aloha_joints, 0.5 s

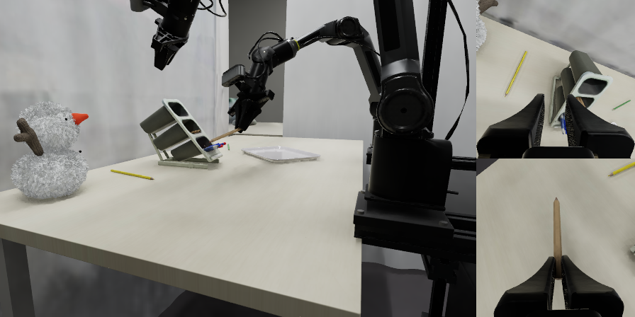R joints 32 119 -88 43 46 -53, 345 67 128, 5 63 -77, 86 -41 -29, 8. L joints -7 105 -94 -17 45 -16, 490 187 281, 62 -29 -73, 13 -88 46, 24. Camera 43 771 181, 40 -90 -18, -91 -40 0
[-0.126, 1.841, -1.644, -0.302, 0.777, -0.271, 0.24, 0.554, 2.085, -1.542, 0.746, 0.802, -0.922, 0.08]

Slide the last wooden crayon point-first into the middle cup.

[-0.126, 1.841, -1.644, -0.302, 0.777, -0.271, 0.24, 0.531, 1.951, -1.552, 0.460, 0.795, -0.305, 0.00]
